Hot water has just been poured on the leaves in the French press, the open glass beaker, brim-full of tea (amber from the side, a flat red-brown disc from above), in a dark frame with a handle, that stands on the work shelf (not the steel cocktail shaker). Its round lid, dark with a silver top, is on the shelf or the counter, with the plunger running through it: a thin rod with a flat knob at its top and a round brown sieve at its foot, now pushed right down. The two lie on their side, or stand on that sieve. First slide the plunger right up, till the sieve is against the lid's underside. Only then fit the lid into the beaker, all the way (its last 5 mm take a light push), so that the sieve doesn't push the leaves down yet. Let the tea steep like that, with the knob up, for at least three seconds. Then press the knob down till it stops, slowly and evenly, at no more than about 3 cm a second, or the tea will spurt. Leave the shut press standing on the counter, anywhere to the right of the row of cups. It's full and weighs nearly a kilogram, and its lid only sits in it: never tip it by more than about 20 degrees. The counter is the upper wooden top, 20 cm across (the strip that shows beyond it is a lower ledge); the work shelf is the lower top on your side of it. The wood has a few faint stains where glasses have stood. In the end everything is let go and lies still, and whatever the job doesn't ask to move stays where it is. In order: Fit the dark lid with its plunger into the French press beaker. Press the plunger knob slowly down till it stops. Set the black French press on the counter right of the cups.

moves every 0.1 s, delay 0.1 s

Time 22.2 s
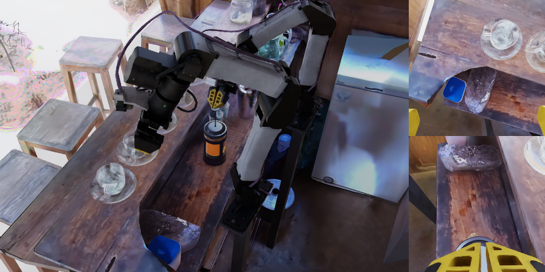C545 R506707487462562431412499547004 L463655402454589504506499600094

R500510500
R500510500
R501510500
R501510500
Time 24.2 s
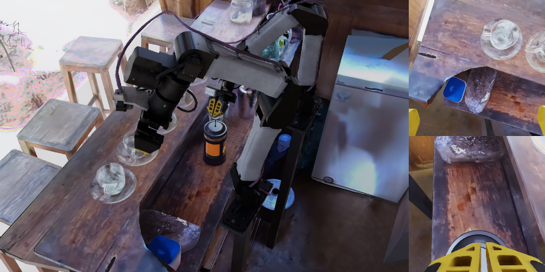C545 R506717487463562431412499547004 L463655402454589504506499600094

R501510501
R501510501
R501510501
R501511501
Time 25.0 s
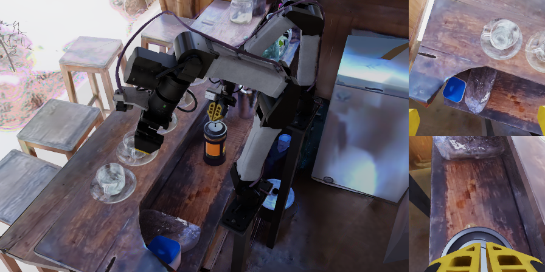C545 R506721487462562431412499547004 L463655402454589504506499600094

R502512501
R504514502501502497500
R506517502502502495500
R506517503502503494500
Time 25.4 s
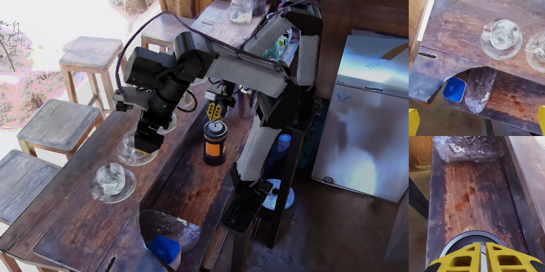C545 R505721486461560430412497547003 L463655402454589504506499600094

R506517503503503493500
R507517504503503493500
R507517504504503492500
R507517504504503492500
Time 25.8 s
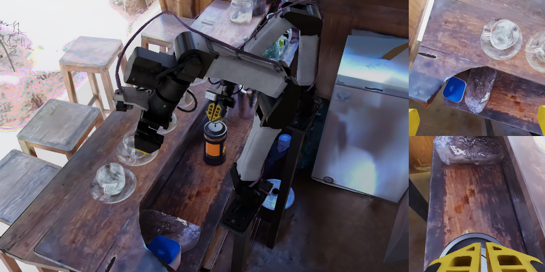C545 R505721486461559429411497546003 L463655402454589504506499600094

R507517504504503492500
R507516504504503493500
R507515504503503493500
R510509505503503491500
R512503506503504489500
R515498510503503490535
R517493513503501492535
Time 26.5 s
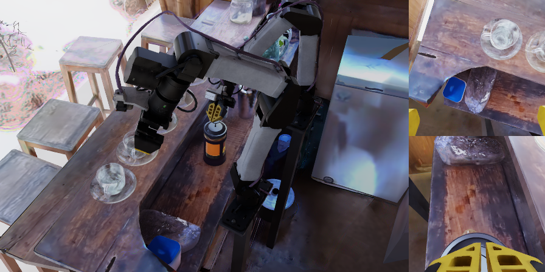C545 R505721486462559429411498546011 L463655402454589504506499600094

R516492517503501495540
R511488521503501499540
R502484516502501503540
R496484510502501505528
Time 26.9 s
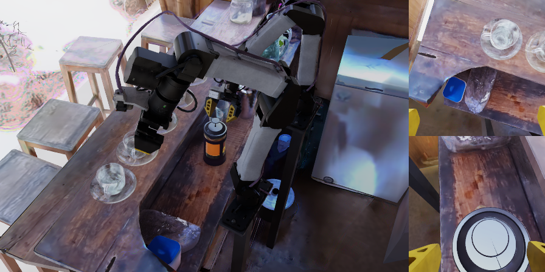C545 R511722491466564431413506548074 L463655402454589504506499600094

R494485504502500505513
R493485503501500506505
R493485502501500506500
R493485502501500506500
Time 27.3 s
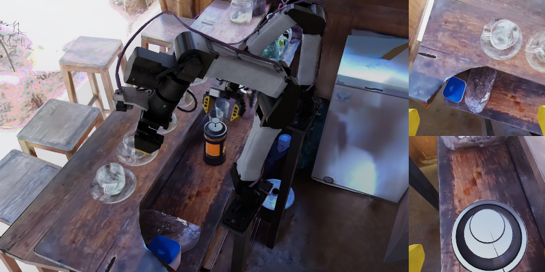C545 R512722493466564432413506549093 L463655402454589504506499600094

R493485502501499506500
R493485502501500506500
R493487501501500505500
R495490501501500503500
R496495501
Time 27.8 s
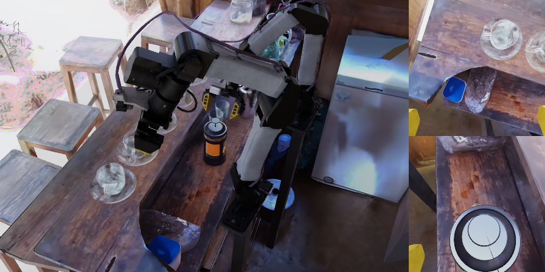C545 R511719493463564432413502549094 L463655402454589504506499600094

R499499501
hold
hold
hold
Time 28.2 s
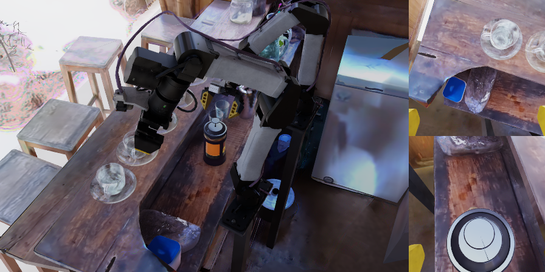C545 R510718493463563432413501549094 L463655402454589504506499600094

hold
hold
R496510499501499503500
R493519498501499506500
R493533499501499505500
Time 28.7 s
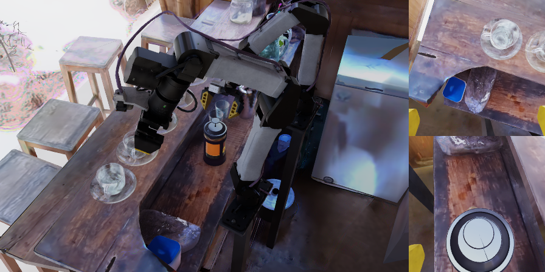C545 R509718493462563432413499549094 L463655402454589504506499600094

R498547499
R500550498
R500547497500500500500
R498537494500501501500
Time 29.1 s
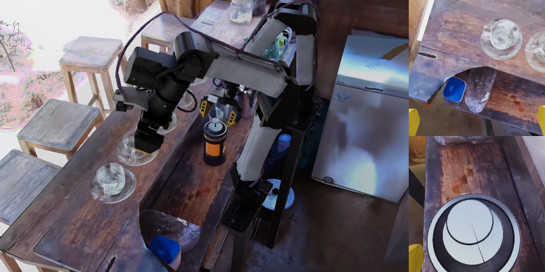C545 R509731493462563432413500549094 L463655402454589504506499600094

R495530491500502500500
R496523488500501500500
R498520486500500498500
R500515490
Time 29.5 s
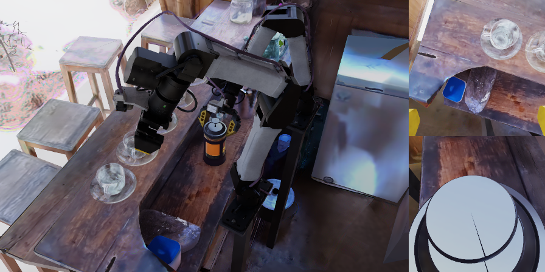C545 R508739490463563432412499548094 L463655402454589504506499600094

R502512494
R503509497
R504509498499501497500
R504509498499501497500
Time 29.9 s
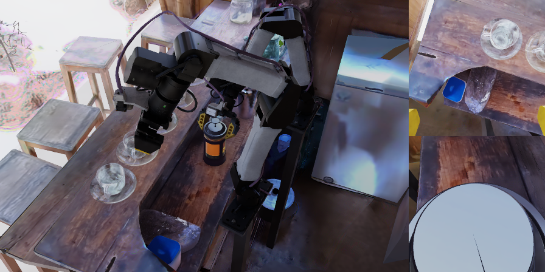C545 R507740489463563432412499547094 L463655402454589504506499600094

R504509498499501497500
R504508498
R504505498
R504503499
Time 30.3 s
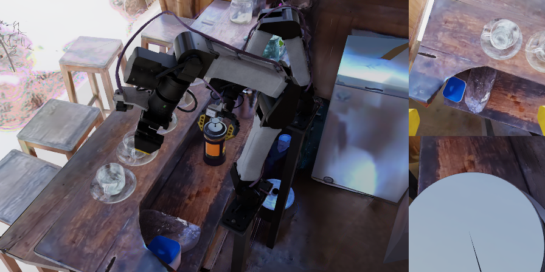C545 R507742489463564432412500548094 L463655402454589504506499600094

R503502499
R502501500
hold
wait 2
R501500499500500500466
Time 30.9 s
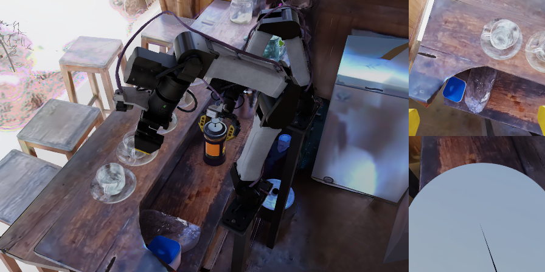C545 R508742488463564432412501548094 L463655402454589504506499600094

R501500499500500500466
R501500499500500500475
R501500500500500500475
R501500500500500500475
hold
R495491497498499504490
R490482495496497508490
R489469494494498508490
R488457494493499508490
R492442503493505508490
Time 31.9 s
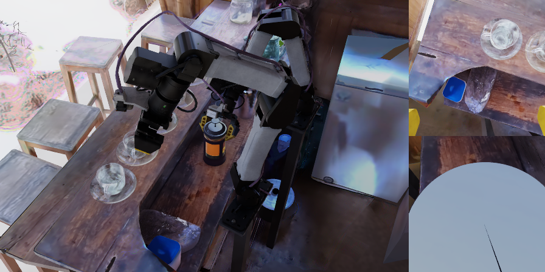C545 R508742488463564432413502549086 L463655402454589504506499600094

R493427512493509508490
R496411521493511511490
R496403529494511512490
R498402534495510514490
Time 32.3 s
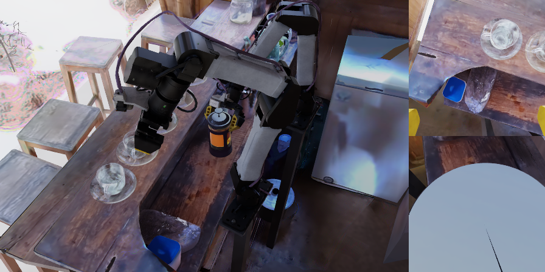C545 R512730493459565436419506558086 L463655402454589504506499600094

R502403534495509513490
R500404536496508513490
R499401538497508515490
R497401542498508517490
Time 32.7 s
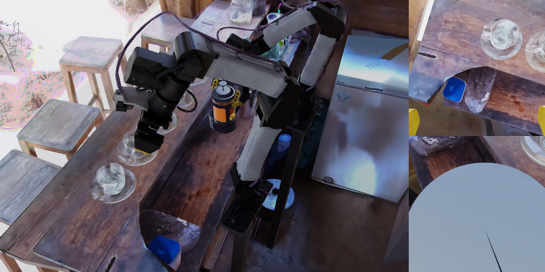C545 R516712508449567445431507572086 L463655402454589504506499600094

R498401543499508519490
R498406547499509520490
R498408549500510520490
R495413554502512521490
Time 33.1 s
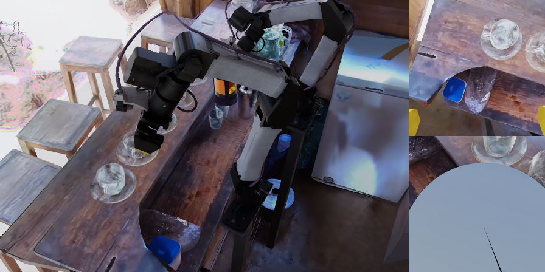C545 R517696527439568458447505585086 L463655402454589504506499600094

R491417559503513521490
R486427566504515521490
R483434572505518520490
R480439577508520521490
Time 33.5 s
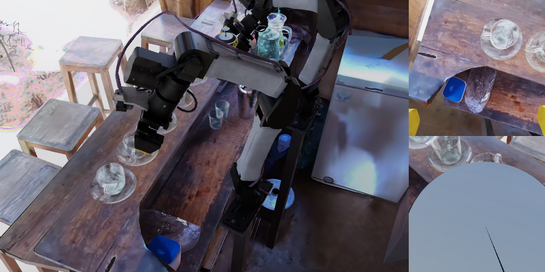C545 R518684549430567474468503595086 L463655402454589504506499600094

R476440582511522522490
R472443588515525522490
R470444593518527522490
R467445593519529523490
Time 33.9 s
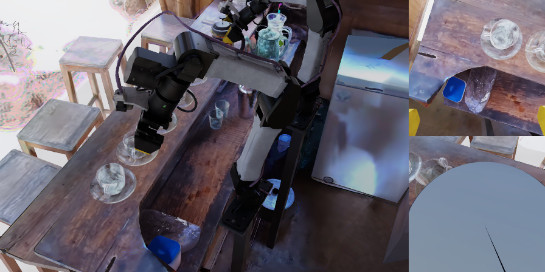C545 R516686572426567493495505600086 L463655402454589504506499600094

R465444593521530523490
R465441589522532524490
R466437587523534525490
R468431579524535525490
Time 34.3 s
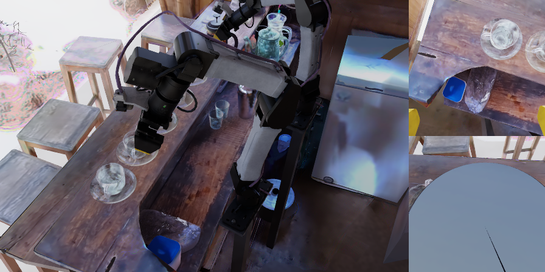C545 R511696593429569517528504596086 L463655402454589504506499600094

R468427570524534526490
R469422555524529526490
R472418545524525525490
R475417537525517525490
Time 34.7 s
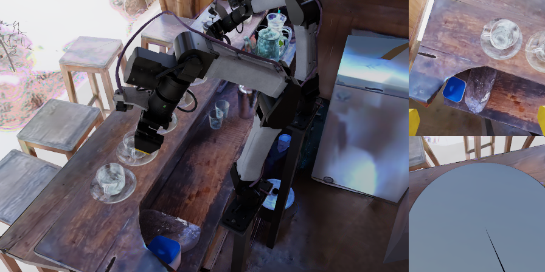C545 R508703605440569539556502583086 L463655402454589504506499600094

R476420533526511524490
R478425530526506523490
R479431528525503522490
R479434526524501521490
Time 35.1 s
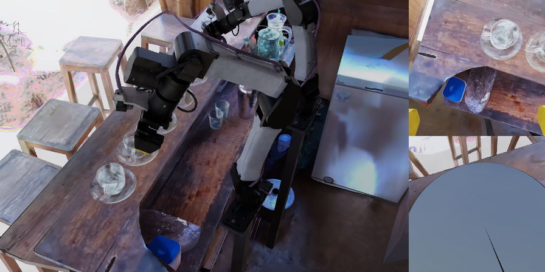C545 R507704607443568547564501576086 L463655402454589504506499600094

R478435526524501521490
R482449523519501516490
R487469517513501511490
R493487511507501505490
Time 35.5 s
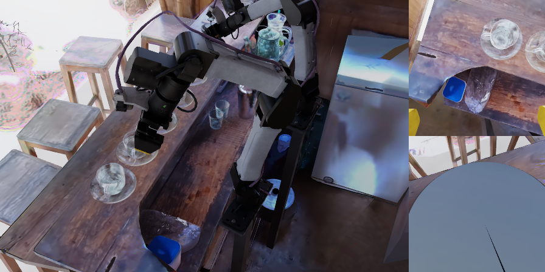C545 R506707607442566548565501576086 L463655402454589504506499600094

R498505505502501501490
R498504504
R498504505
R499503504
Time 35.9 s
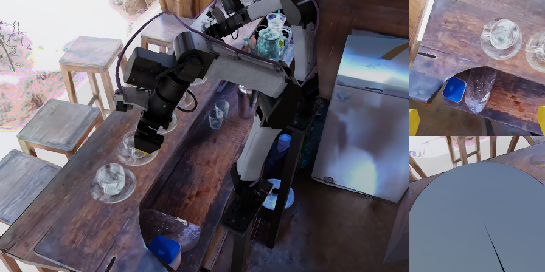C545 R506707607442565549565501576086 L463655402454589504506499600094

R499503504
R499503504
R499503504
R499503504
